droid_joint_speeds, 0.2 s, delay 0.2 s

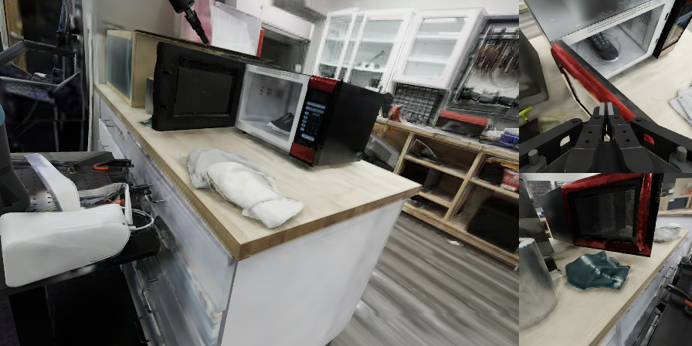R joints -157 -84 87 -121 -120 43, 570 253 332, 57 -31 -76, -47 -88 0, 1. Camera 130 -659 267, 62 69 -37, 78 -60 19

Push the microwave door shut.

[0.06, 0.06, 0.04, 0.01, -0.06, 0.18, 1.00]
